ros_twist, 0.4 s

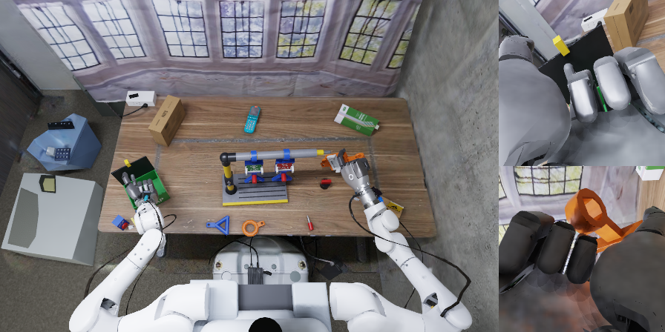R 538 -352 230, 85 -32 -41, -52 -50 -69, 67, tips -62 -121 240, -62 -204 240, -21 -141 139, -5 -146 136, 10 -155 126. L 468 515 249, 90 39 20, 27 -13 -95, 49, tips -50 135 230, -51 195 230, -19 148 133, 3 148 132, 18 157 122. Camera -38 34 1387, 43 1 -90, -1 -100 -2

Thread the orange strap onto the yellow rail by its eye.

right_twist: {linear: {x: -0.014, y: 0.059, z: 0.046}, angular: {x: -0.53, y: -0.08, z: 0.47}}
right_gripper: {position: 0.024}
right_thumb: {thumb_x: 0.000, thumb_y: 0.000, thumb_z: 0.000}
right_index: {index_x: 0.000, index_y: 0.000, index_z: 0.000}
right_middle: {middle_x: 0.000, middle_y: 0.000, middle_z: 0.000}
right_ring: {ring_x: 0.000, ring_y: 0.000, ring_z: 0.000}
right_little: {little_x: 0.000, little_y: 0.000, little_z: 0.000}
left_twist: {linear: {x: 0.000, y: 0.000, z: 0.000}, angular: {x: 0.00, y: 0.00, z: 0.00}}
left_gripper: {position: 0.049}
left_thumb: {thumb_x: 0.000, thumb_y: 0.000, thumb_z: 0.000}
left_index: {index_x: 0.000, index_y: 0.000, index_z: 0.000}
left_middle: {middle_x: 0.000, middle_y: 0.000, middle_z: 0.000}
left_ring: {ring_x: 0.000, ring_y: 0.000, ring_z: 0.000}
left_little: {little_x: 0.000, little_y: 0.000, little_z: 0.000}
